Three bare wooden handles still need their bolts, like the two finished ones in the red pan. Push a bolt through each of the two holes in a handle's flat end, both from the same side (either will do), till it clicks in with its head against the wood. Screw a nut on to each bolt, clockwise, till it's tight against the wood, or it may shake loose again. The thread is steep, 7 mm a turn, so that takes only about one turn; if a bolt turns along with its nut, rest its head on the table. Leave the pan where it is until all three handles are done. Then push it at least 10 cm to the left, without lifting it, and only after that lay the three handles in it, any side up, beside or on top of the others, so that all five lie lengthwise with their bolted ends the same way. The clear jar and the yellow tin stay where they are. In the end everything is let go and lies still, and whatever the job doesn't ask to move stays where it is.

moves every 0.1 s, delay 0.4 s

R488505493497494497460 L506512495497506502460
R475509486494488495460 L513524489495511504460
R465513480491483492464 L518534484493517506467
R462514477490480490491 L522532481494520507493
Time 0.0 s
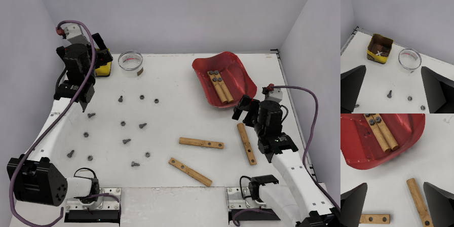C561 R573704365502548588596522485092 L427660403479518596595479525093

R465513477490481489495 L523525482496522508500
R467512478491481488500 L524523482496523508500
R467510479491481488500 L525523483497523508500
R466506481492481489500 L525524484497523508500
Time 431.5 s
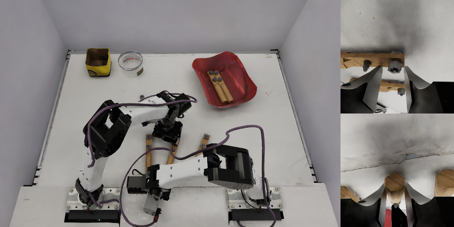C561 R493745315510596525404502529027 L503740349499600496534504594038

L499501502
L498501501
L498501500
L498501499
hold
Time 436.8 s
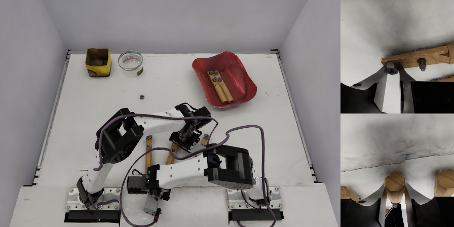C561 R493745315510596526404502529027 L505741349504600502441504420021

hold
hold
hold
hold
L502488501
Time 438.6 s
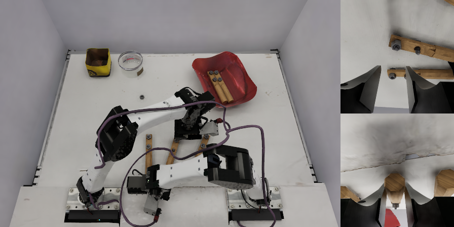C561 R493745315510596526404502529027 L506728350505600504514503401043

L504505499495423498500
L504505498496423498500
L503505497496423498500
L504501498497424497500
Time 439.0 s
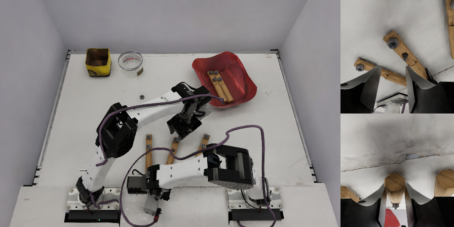C561 R493745315510596526404502529027 L505728350504600503575499434043

L498496514500437496500
L491495529502450496500
L483498540503461497500
L477503542502467498500
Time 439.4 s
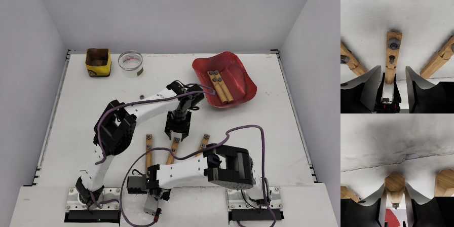C561 R493745315510596526404502529027 L503731348499600499600501500043

L476504539501471499500
L475506537501474500500
L475507536501475500500
L475508538501475501500
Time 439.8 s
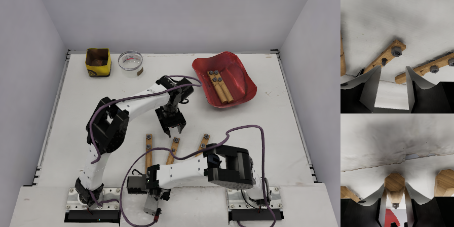C561 R493745315510596526404502529027 L499730357502600500590499544043

L476510539500475501500
L476511541500475501500
L475512540500476501500
L473511539499476502500
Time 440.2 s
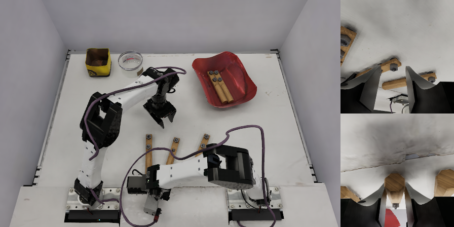C561 R493745315510596526404502529027 L490730367502600500575499566043

L473510538499476502500
L473510538499475502500
L471511535498475503500
L470512534497475503500
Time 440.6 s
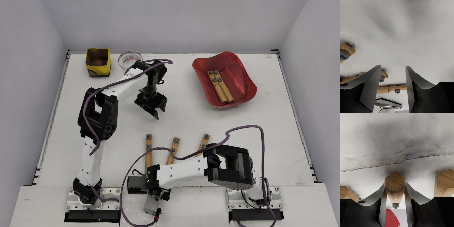C561 R493745315510596526404502529027 L482732379502600501556498583043

L470512535497475503500
L470512533497476503500
L477511521497482503500
L480510517496484503500
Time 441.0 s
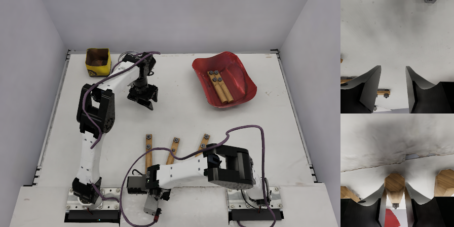C561 R493745315510596526404502529027 L475733392502600501534498594043

L483510513496487503500
L484509515497487503500
L482511513497488503500
L485510507497491503500
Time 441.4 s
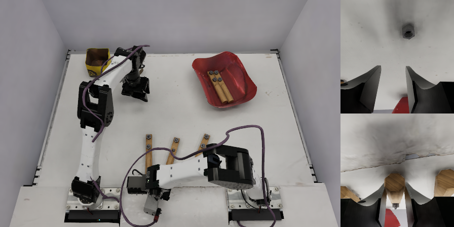C561 R493745315510596526404502529027 L467734401502600501514499599043

L489512504497494503500
L492514502497496503500
L492516502498497503500
L492518503498497503500
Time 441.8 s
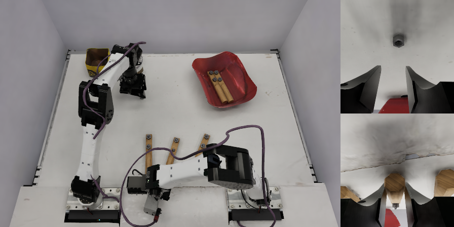C561 R493745315510596526404502529027 L464735406502600500503500600043

L491518503498498503500
L491520504499497503500
L492518504499498503500
L493514504
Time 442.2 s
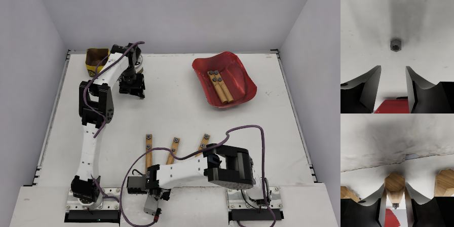C561 R493745315510596526404502529027 L464736406501600499500501600043

L494512503
L494512503
L494512503
L494512503
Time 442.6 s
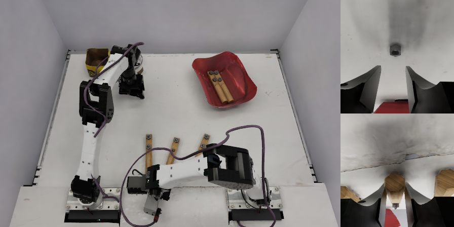C561 R493745315510596526404502529027 L463738407501600498498502600043

L494511503
L496507502
L498502501
hold
hold
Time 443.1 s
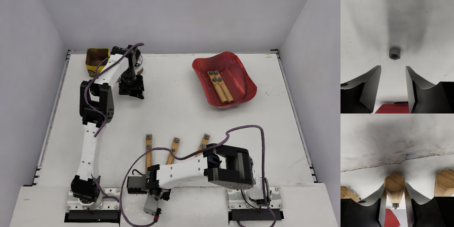C561 R493745315510596526404502529027 L462740407499600497498503600043

L500500498
L501500498
L501500498
L501500498
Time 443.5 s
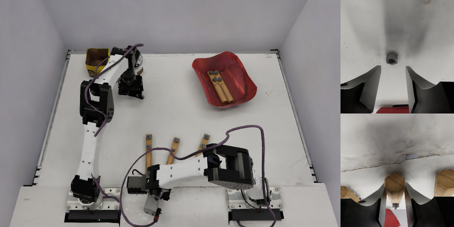C561 R493745315510596526404502529027 L461741408498600498497502600043

L501500498
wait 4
L504503498
L507506497500500499500
L506506498
L506505501
L507503504503501498500
L508504503503501498500
L507505502
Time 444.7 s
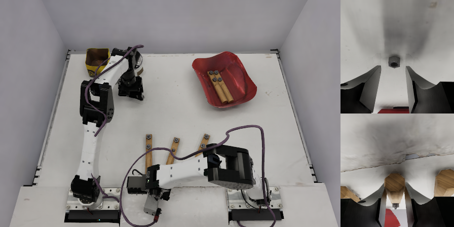C561 R493745315510596526404502529027 L461744406498600496497504600043

L507504503502501498500
L507504505503501498500
L507504505503501498500
L507504504502501498500
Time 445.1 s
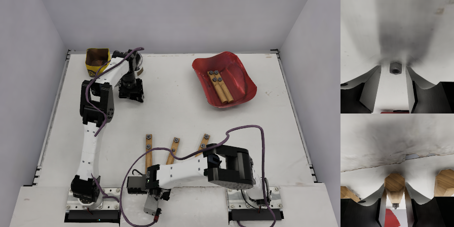C561 R493745315510596526404502529027 L461746406498600496496504600043

L507503504
L507503503
L507503504
L507503505502501498500
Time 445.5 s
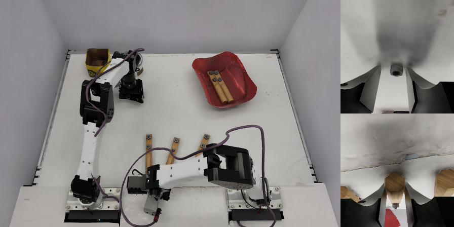C561 R493745315510596526404502529027 L461746406498600496496504600043

L506503504
L505503501
L503504499
L501503498
L500503498
L500502498
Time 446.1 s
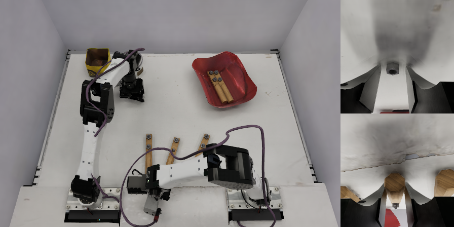C561 R493745315510596526404502529027 L462746407499600499497501600043

L499502498499500501460
L499503498499500501460
L499503497499500501470
L499502495498500501482
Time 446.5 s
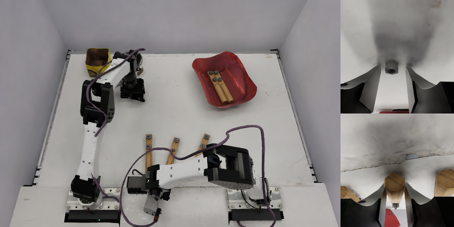C561 R493745315510596526404502529027 L463747408500600499497501600043

L499502495498500501482
L499502495498500501482
L499502495
L499502495
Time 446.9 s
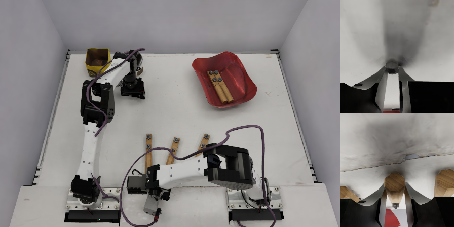C561 R493745315510596526404502529027 L463747408500600500497500600019

L499502495
L499502495
L499502495
L499502495
L499502495
L499502495
L499488495
L499473494
L505466483498502501490
L511462475499504500490
L517465466501506500490
L520464460502507500490
L522463463505507499490
L523467469507507498490
L523472471507506497490
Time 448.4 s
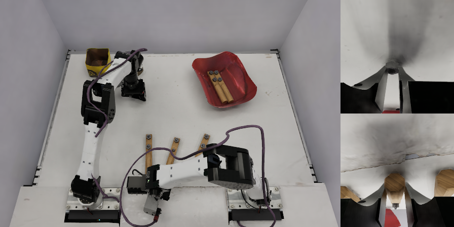C561 R493745315510596526404502529027 L465745401498600494500506600019

L522475471507506497490
L523475470507506497490
L523475470507506497490
L524474470507505497490
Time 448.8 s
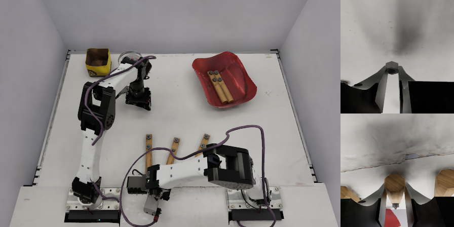C561 R493745315510596526404502529027 L473740386497600492510508599019

L524475470506505497490
L523476469506505497490
L523478469505505497490
L523478467505505497490
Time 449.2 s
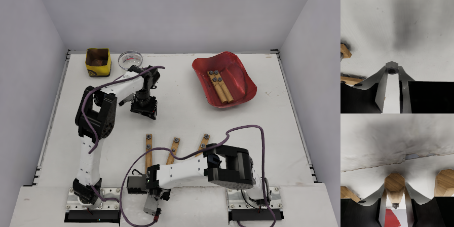C561 R493745315510596526404502529027 L480737372497600494520507598019

L523478467505505497490
L523479466504505497490
L522479466504505497490
L522480467504505497490
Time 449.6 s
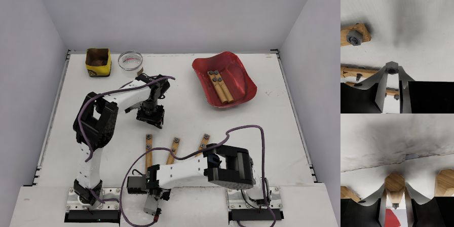C561 R493745315510596526404502529027 L487736362496600495527506596019

L520481468504504497490
L515482478504502497490
L512485483503501497490
L510487487503500497490
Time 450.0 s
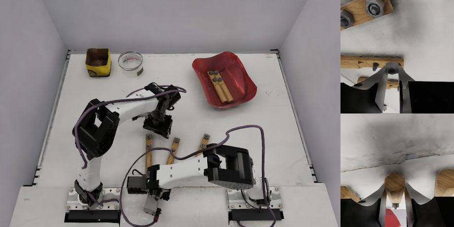C561 R493745315510596526404502529027 L494734349496600496535506593019

L509489487503500497490
L507489490503500497490
L506491495503499496490
L504493501503498496490
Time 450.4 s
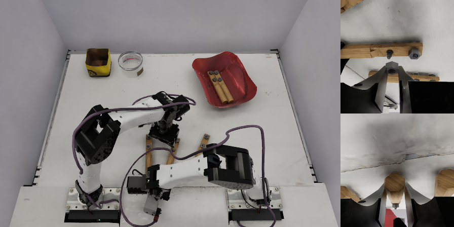C561 R493745315510596526404502529027 L499733341496600496540505592019

L503495503503498496490
L503496503503499496490
L502497504503499496490
L502498504503499497490
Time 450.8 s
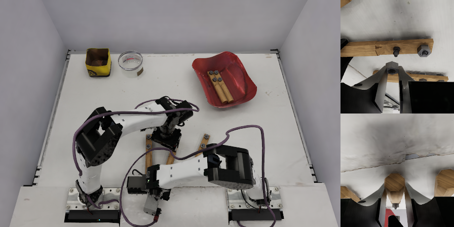C561 R493745315510596526404502529027 L500734338495600496541506591019

L502498504503499497490
L503495504503499497490
L502494504502499497490
L502493504502499498490
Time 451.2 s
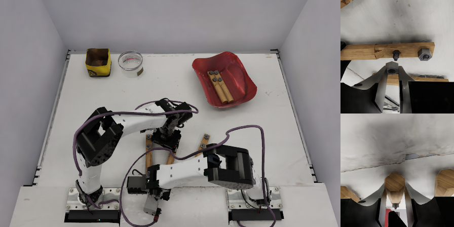C561 R493745315510596526404502529027 L500736337496600497541505591019

L501492503502499498490
L501492503
L501492503
L501493503
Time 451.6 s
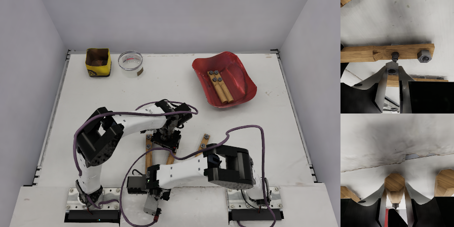C561 R493745315510596526404502529027 L501737338497600497541504591019

L501493503
L501493502
L501494502
L500496501
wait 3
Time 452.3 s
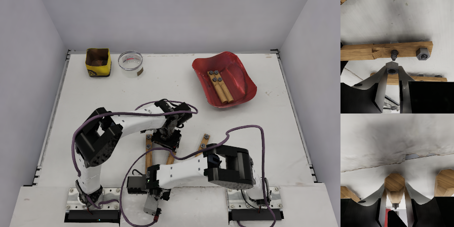C561 R493745315510596526404502529027 L501735338499600499540502592019

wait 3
L497504502
L496506503
L495508503
L496508504
L497508504
L499509504
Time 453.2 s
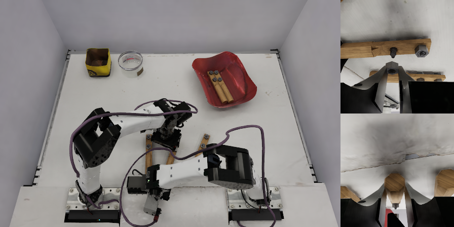C561 R493745315510596526404502529027 L501735338499600499540501592019

L499511504
L499510503
L498509503
L498509502
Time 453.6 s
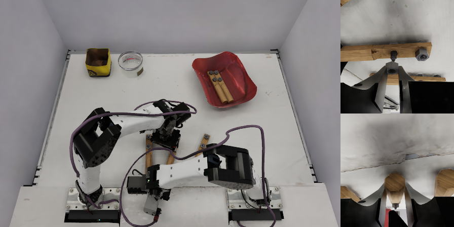C561 R493745315510596526404502529027 L501736338499600499539501592019

L497509502
L497509501
L497509501
L496509501
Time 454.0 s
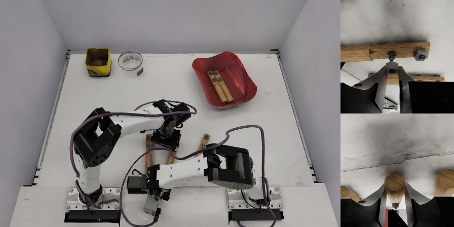C561 R493745315510596526404502529027 L501737339500600500539500592019

L497508500
L498504500
hold
hold
hold
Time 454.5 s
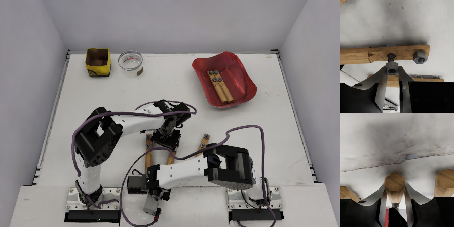C561 R493745315510596526404502529027 L500739339499600499539501592019

L501500500
L501501499
L501503499
L500504499
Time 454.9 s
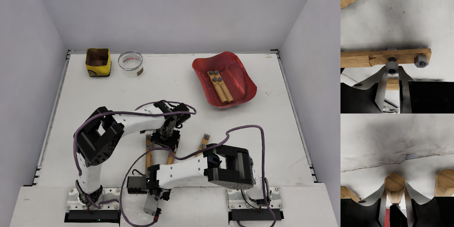C561 R493745315510596526404502529027 L500739339499600499540501592019

L500507499
L499509498
L497512497500508501490
L495516496500516501490
L495516495500537501490
L496514497500556501490
L496511498500571502490
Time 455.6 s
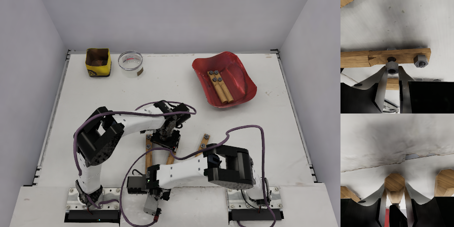C561 R493745315510596526404502529027 L500739339499600499541501591019

L495511497500579503490
L494512498500582503490
L494512497500584503490
L493512499501585503490
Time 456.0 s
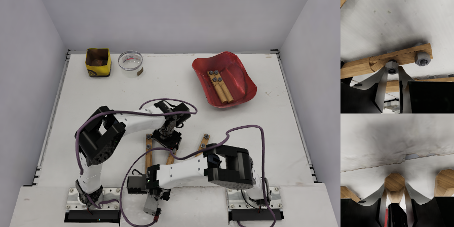C561 R493745315510596526404502529027 L501741339500600500574499567019

L492512500501586503490
L492512500501587503490
L493513500501587504490
L493513501501587504490
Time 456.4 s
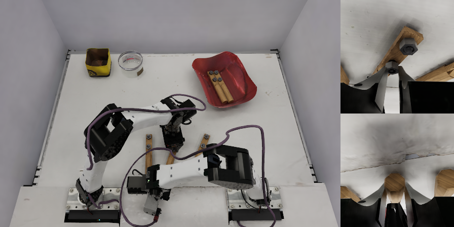C561 R493745315510596526404502529027 L501741339502600500600498498019

L493513501501587505490
L493513501500586505490
L493513501500586505490
L493513501500577504490
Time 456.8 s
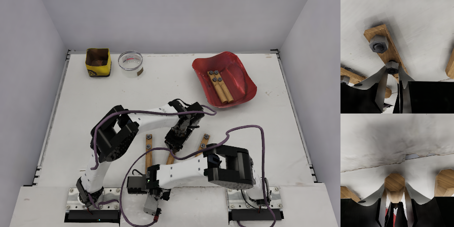C561 R493745315510596526404502529027 L501741339503600501568499427019

L493513500499568504490
L494514500499559504490
L494514500499555504490
L494514500499553503490
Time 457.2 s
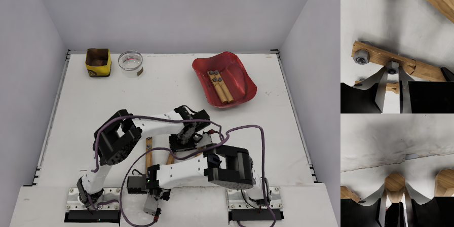C561 R493745315510596526404502529027 L502741339502600501495501400019

L493514500499552503490
L494514500499552503490
L495514500499551503490
L497508502499546504490
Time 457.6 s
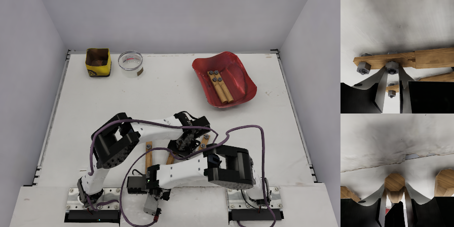C561 R493745315510596526404502529027 L501741338502600501444502417019

L500501503499540504490
L500501503499527503490
L500501503500516502490
L500501503500508501490
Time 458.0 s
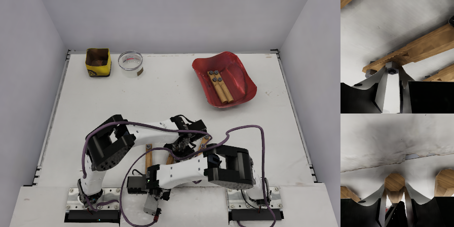C561 R493745315510596526404502529027 L501741338502600500413502452019

L500501503500504500490
L500501503
L500501503
L500501503
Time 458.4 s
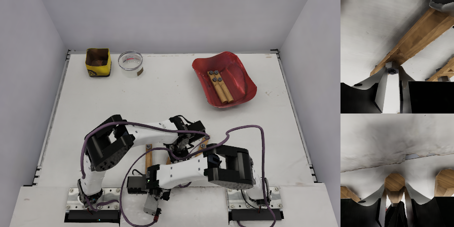C561 R493745315510596526404502529027 L501742338499600498404499472019

L500501503
L500501502501499499520
L500501502501499499520
L500501502501499499518
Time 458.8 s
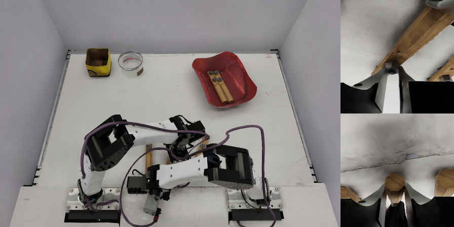C561 R493745315510596526404502529027 L501742338499600498403498474019

hold
L501500496
L500500496
L500500496
